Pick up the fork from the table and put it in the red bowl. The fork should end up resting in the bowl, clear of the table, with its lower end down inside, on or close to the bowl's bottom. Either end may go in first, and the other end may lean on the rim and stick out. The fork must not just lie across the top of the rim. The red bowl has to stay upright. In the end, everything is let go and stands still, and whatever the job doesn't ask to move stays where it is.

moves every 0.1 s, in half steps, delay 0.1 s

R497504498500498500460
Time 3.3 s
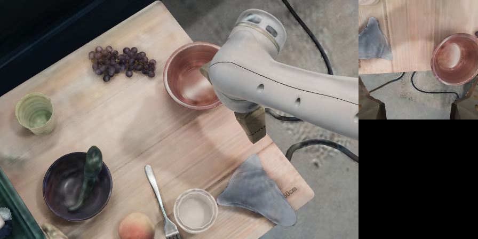C570 R528765351496600507554508416153e593662282

R495506496498494499460
R492508497498494499460
R490508497497494500460
R491506496497494500460
R491506496498496499460
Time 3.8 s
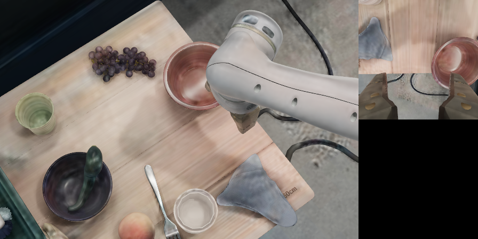C570 R527766350497600505558506419083e593663283

R491506496500494500460
R491508496499494502466
R491508496497494500482
R492506497498494499495
R490506497
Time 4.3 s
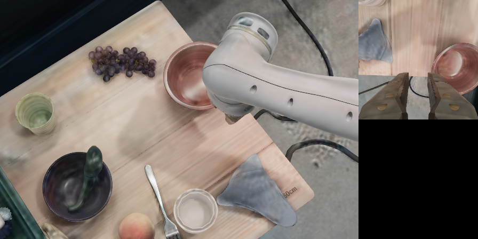C570 R525768349497600503562505422026e592664284

R491506496498496499500
R494506495
R496502499
hold
hold
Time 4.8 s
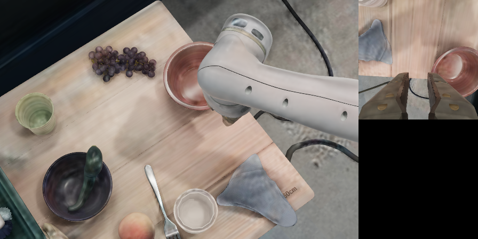C570 R524768349497600503563504423026e590665286

hold
R495504496499494502500e498504503
R483516490494484501500e491508513
R468532479491474499500e477514525
R453546469488462499500e464520536
R443558459484452498500e455524542
R438566450481446499500e443530548
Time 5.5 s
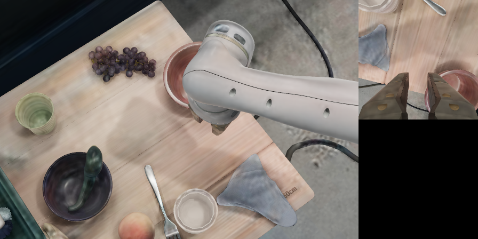C570 R515777342498600493583498444026e584668291

R433572442481440499500e438532549
R435572436480438500500e432534547
R439570431477438501500e428536544
R446568431477438501500e428536542
R452562433479444502500e430534536
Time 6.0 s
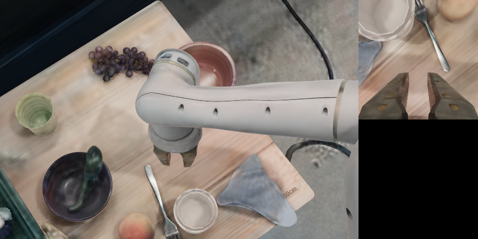C570 R501792327504597477600494494026e570676301

R460554439482452501500e437530529
R469544448484460501500e446526523
R479534458487468501500e458520517
R490520476492482501500e476512510
R497508490497494500500e490504503
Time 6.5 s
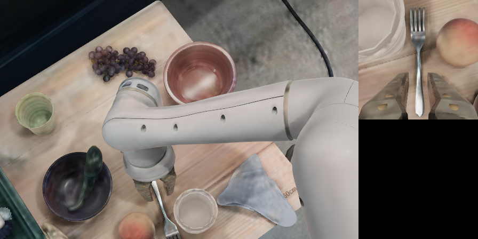C570 R492803314513593466594498533026e557682308

hold
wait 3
R501508498
R502512497
R505514494
R504514495
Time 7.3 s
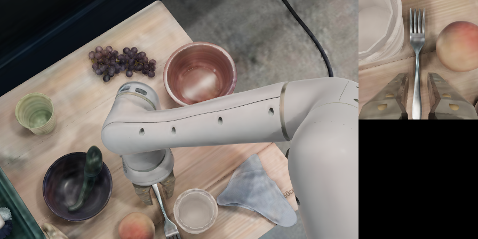C570 R493805313513593466594498533026e556683308

R504512495
R504510495
R504510495
R501510496
R501510496
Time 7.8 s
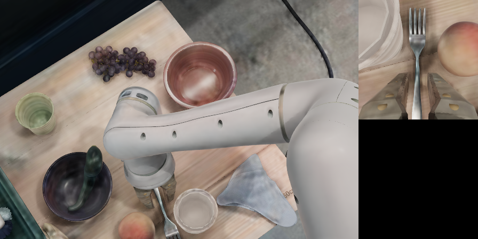C570 R493808312514593466594498533026e556684309

R502506497
R502506497
R501508498
R502510497
R502510497
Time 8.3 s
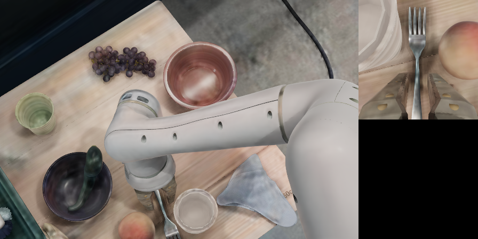C570 R493810311514593466594498533026e556685309

R502510497
R502510497
R502506497
R501502498500500500474
R501502498500500500474
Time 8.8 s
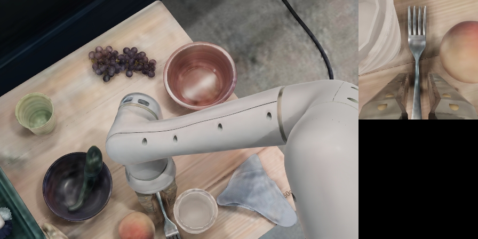C570 R493811310514593466594498533019e556686309

R500502500500500500488
R500500500500500500494
R500500500500500500494
R500500500500500500494
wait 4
R500488500500504500494
R499476502500508500494
R499468502500508500494
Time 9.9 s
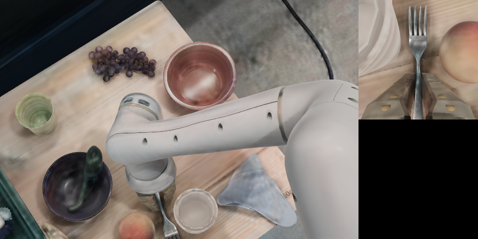C570 R494811310513593466595498532007e556685309

R498466503500508500494
R496466502500508500494
R495466504500508500494
R495466504499508502494
R498470503500506503494
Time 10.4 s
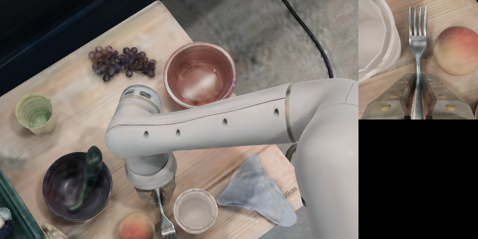C570 R493803310511593465597498524007e558681307

R497470508
R494470508
R490468510
R490468510
R489468509
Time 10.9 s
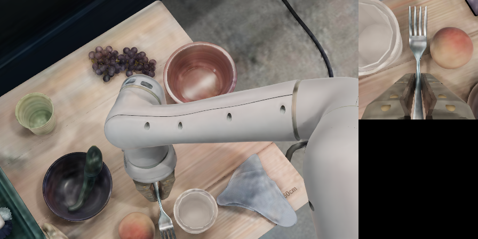C570 R492797312510593465597498523007e560678305

R489468509
R490468510
R490468510
R491470513
R489472515
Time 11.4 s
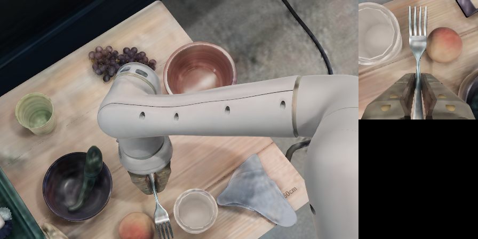C570 R491790315510593465597498523007e559676304

R489472515
R489472515e483480493
R491472516e481478491
R489470519
R488472516
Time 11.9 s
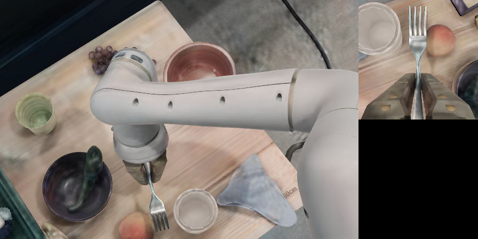C570 R489784318510593465597498523007e556672303

R489472515
R493480510
R495490504e488486496
R497496500e488488496
R499496502
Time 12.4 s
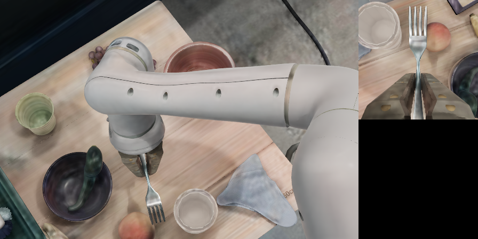C570 R487780321510593465597498523007e555671302

hold
R498496499
hold
hold
hold
hold
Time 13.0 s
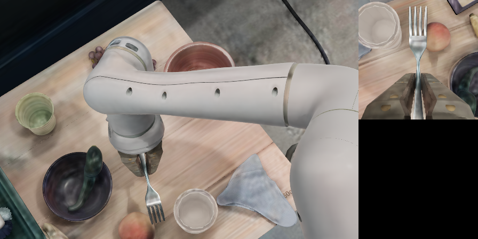C570 R487779321510593465597498523007e555670302

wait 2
R504506532508502503494e504500501
R517516613528506513494e524502500
R545516710552508520494e548504498
R589500772566508521494e565504495
R620474777571504514494e569504493
R627458733563502506494e560504492
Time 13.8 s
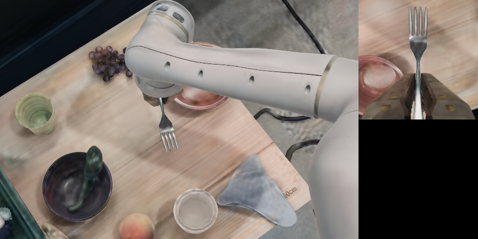C570 R497780366495600505597504522007e562670301

R595466645539502501494e539504494
R545486557514502501494e516504499
R511500513
hold
hold
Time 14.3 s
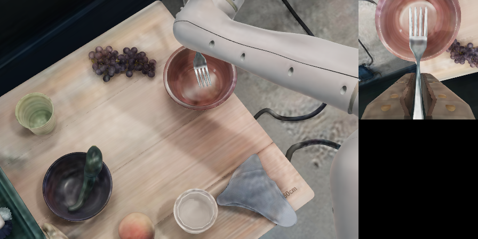C570 R512775392493596529597500522007e570671300

hold
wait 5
R500512500
R500524500
R501530498
R502532497
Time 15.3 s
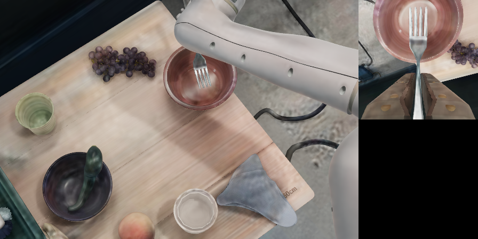C570 R512778392493596529598500522007e570672301

R501532498
R501532498
R501520498
R500520497
R500522497
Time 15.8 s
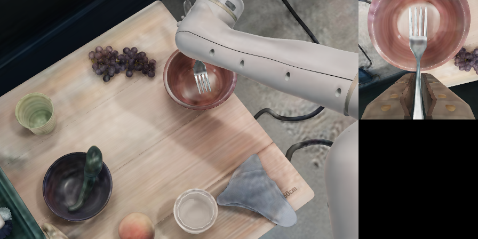C570 R512784392493596529598500522007e570675303

R500524497
R500520497
R498518499
R498518499
R498516499
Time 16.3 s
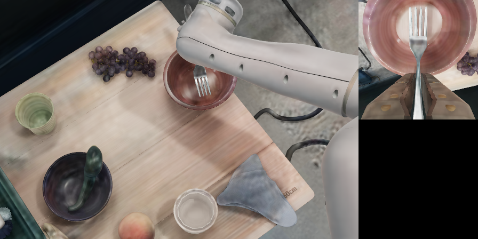C570 R512789392493596529598500522007e569676304

R497514498
R497514498
R497512498
R497512498
R497512498
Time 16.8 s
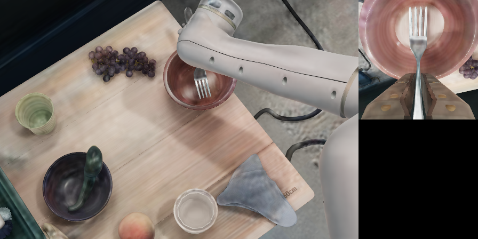C570 R512792392493596529598500522007e569678305

R497510498
R497510498
R497510498
R497512498
R497512498
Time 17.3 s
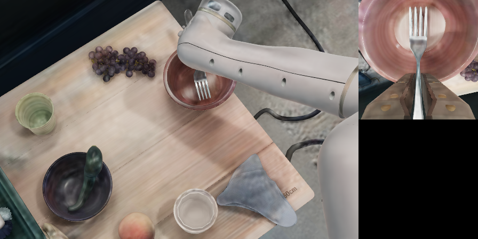C570 R512794392493596529598500522007e569679305

R497512498
R497512498
R497508498
R497504498
R497502498
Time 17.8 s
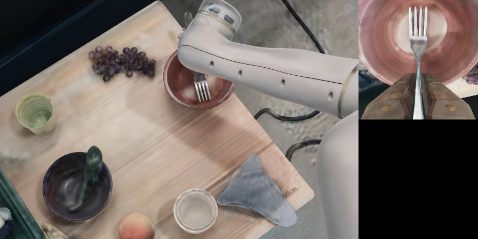C570 R512796392493596529598500522007e569680306

R497502498
R497502498
hold
R498502499500500500514
R498502499500500500514
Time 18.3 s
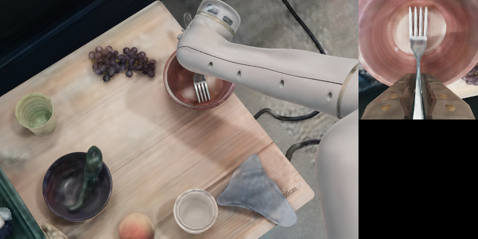C570 R512796392493596529598500522008e568680306

R500492497498500499510
R502480494
R500470493500500500526
R500468493502500501526
R504468491502500501513
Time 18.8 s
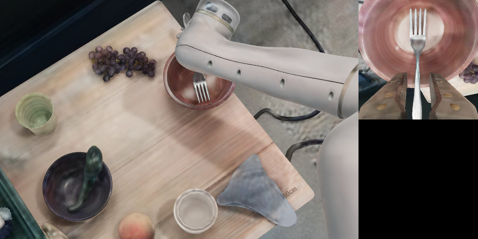C570 R512793391494596528597499522037e569678305

R504468491
R504478495
R501478498
R502472497
R500466500
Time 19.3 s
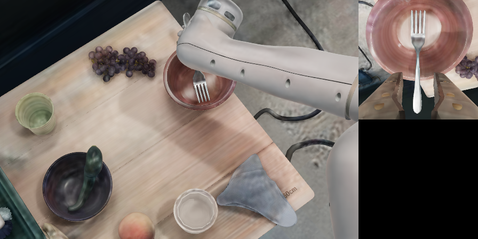C570 R512787389494596529597499522044e570674302

R502466501
R502466501
R502468501
R500468503
R499466502
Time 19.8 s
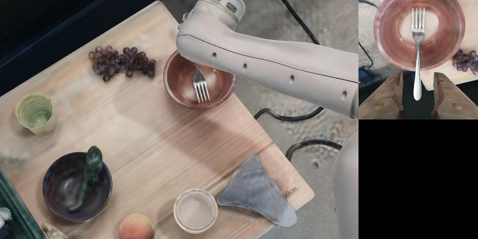C570 R513780389494596529597499522044e571671300

R500466500
R500466500
R500466500
R500468503
R500480503
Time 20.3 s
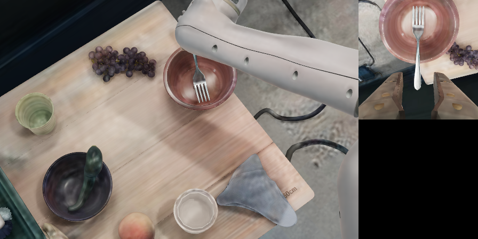C570 R512772389494596529597499522044e571668298

R500490500
R501496498
hold
hold
hold
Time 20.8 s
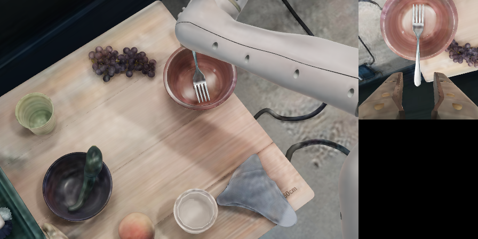C570 R512771389494596529597500522044e572667298

hold
hold
hold
hold
hold
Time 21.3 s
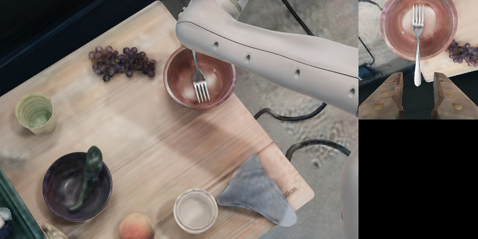C570 R513770389494596529598500522044e572667298

hold
hold
hold
hold
hold
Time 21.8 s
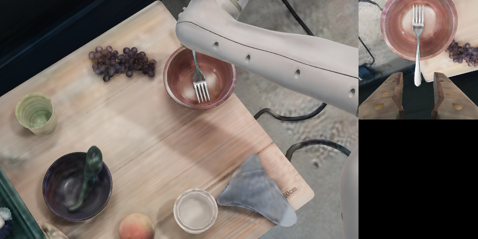C570 R513770389494596529598500522044e572667298

done
